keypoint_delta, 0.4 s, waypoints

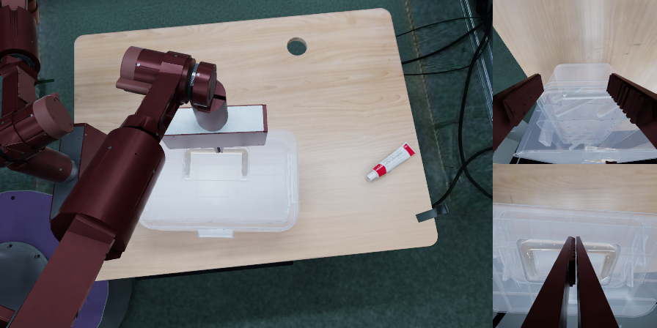R -51 757 231, -1 100 5, 100 0 4, 0. L -244 809 158, 24 97 0, 3 -1 100, 73. Camera 946, 0 97 25, 100 0 0

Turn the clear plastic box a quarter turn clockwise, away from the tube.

R501496499500500500500500500 L500500500500500495500500504
